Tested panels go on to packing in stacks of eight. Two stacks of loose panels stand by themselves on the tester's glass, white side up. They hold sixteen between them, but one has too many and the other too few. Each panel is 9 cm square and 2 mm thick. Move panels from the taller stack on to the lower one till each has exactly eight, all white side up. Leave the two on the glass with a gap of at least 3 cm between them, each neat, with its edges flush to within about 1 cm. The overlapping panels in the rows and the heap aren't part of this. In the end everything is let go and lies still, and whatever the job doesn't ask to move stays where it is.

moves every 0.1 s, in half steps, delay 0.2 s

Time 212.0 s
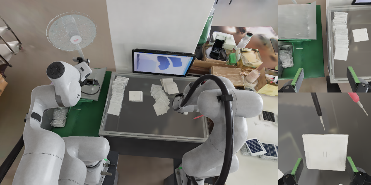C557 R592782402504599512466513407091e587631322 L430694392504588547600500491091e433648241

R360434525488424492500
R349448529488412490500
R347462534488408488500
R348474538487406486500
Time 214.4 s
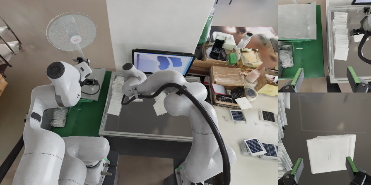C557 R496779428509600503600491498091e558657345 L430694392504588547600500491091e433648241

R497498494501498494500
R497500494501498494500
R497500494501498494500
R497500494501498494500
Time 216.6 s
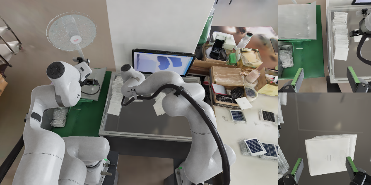C557 R497782427513599502599487500091e556659345 L430694392504588547600500491091e433648241

R505512505
R507508505
R509504503
R510502500
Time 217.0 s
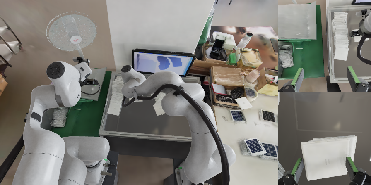C557 R498785427514599502599486500091e556660346 L430694392504588547600500491091e433648241

R512502500
R514502498
R518502497
R519500495
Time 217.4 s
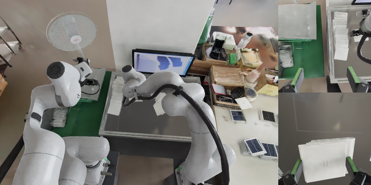C557 R499785428514599503599486499091e556660346 L430694392504588547600500491091e433648241

R521498494
R521496494
R521494492
R521492492
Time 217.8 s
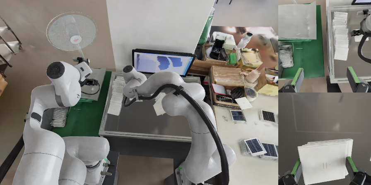C557 R501786428514599503599486499091e556660347 L430694392504588547600500491091e433648241

R521492490
R519490491
R517490491
R516490489
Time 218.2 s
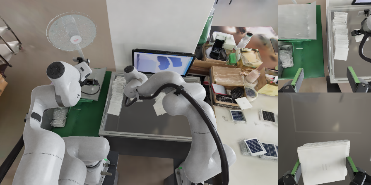C557 R503786429514599503599486498091e557660347 L430694392504588547600500491091e433648241

R514490489
R512490490
R513490492
R509486492
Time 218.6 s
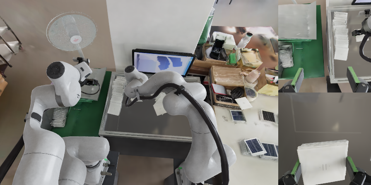C557 R503786428514599503599486498091e557660347 L430694392504588547600500491091e433648241

R507482491
R504478489
R502474488
R506476489495498509500
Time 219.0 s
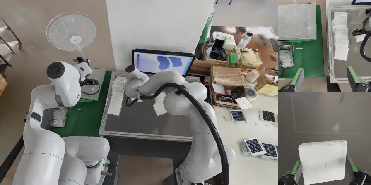C557 R504785429513599504599487498091e558658346 L430694392504588547600500491091e433648241

R512480490492500515500
R515490491488502522500
R515496493487502529500
R513502494487500531500
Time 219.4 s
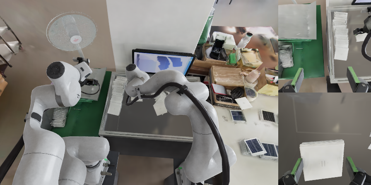C557 R504782430511599503599489498091e560657346 L430694392504588547600500491091e433648241

R509506492487500531500
R502510489488500526500
R496512488491500522500
R488514488495500517500
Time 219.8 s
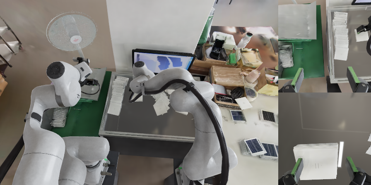C557 R508782431500600498600500498091e566657348 L430694392504588547600500491091e433648241

R484516489496500513500
R484512489496500511500
R484510490495500509500
R487506492497500509500
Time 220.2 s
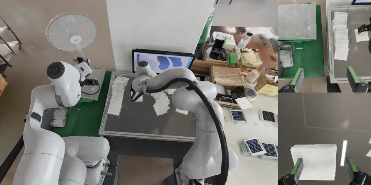C557 R509784431495600496600505499091e568657349 L430694392504588547600500491091e433648241

R489504494497500509500
R489504494497500509500
R489504494497502509500
R489504494497502509500
R489504494497502509500
R489504494497502509500
R489504494497502509500
R489504494497502509500
R493504493497500507500
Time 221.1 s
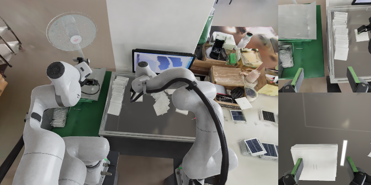C557 R508784431495600496600505499091e568657349 L430694392504588547600500491091e433648241

R497504494
R497502496
hold
hold
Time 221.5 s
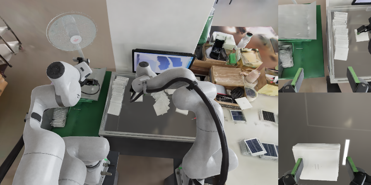C557 R507785430492600494600508498091e569657350 L430694392504588547600500491091e433648241

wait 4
R498500498
R493498497500504500500
R491496497
R489496496
R489496496
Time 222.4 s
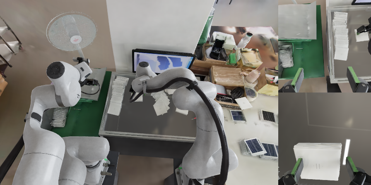C557 R506785430491599494600509498091e569657350 L430694392504588547600500491091e433648241

R487496494
R487496494
R489498494
R491498495501506496500
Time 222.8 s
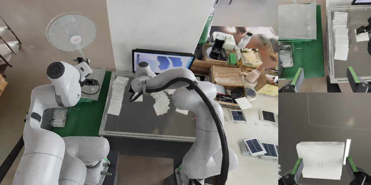C557 R505784429490599494600510499091e569657349 L430694392504588547600500491091e433648241

R493500495503506493500
R493500497505506491500
R495502497504506489500
R500502500506504489500
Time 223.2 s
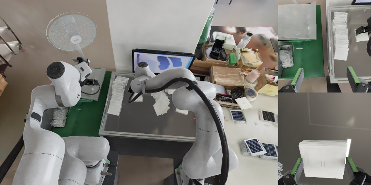C557 R503784428490599494600510498091e568657349 L430694392504588547600500491091e433648241

R505502503508504487500
R507500505508504487500
R507500503508504485500
R507500503508502485500
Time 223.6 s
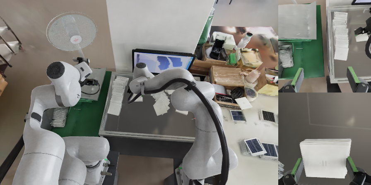C557 R502785427492600495600508497091e567657349 L430694392504588547600500491091e433648241

R507500503510502484500
R505500503510502484500
R505500503508504485500
R504500501508504487500
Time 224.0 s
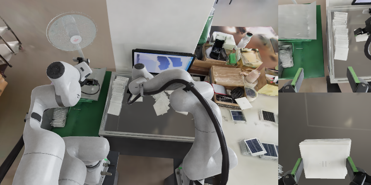C557 R502785427495600496600505498091e565657348 L430694392504588547600500491091e433648241

R505498503508502487500
R504500501507502491500
R502500500503502493500
R502500498
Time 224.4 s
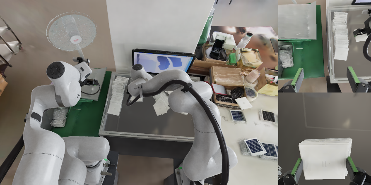C557 R502785427498600498600502498091e563657348 L430694392504588547600500491091e433648241

R502500498501502496500
R500500498
R502500498
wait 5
R499500496
R499500496503500493500
R499500496503500493500
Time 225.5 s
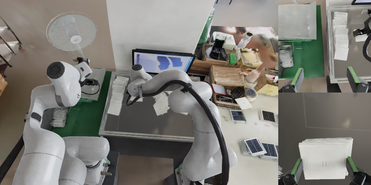C557 R501785427498600498600502497091e563657347 L430694392504588547600500491091e433648241

hold
hold
R504500499
R506500501
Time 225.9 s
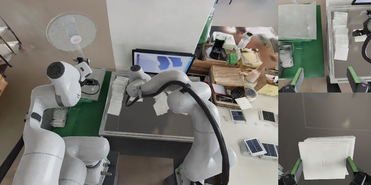C557 R500786426500600499600500497091e562657347 L430694392504588547600500491091e433648241

R506500501
R506498501
R506498501
R506498501
R506498501
R506498501
R506498501
R506498501
R506498501
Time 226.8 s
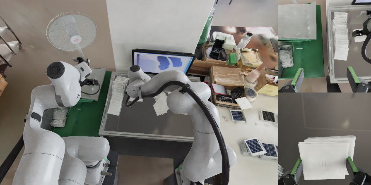C557 R500786426501600500600499497091e561657347 L430694392504588547600500491091e433648241

R504498499
hold
hold
hold
hold
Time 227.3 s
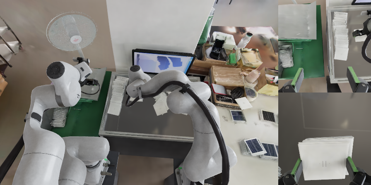C557 R501786426501600500600499497091e561657347 L430694392504588547600500491091e433648241

R498500500500500500489
R498500500500500500489
R498500500500500500490
hold
R498496500
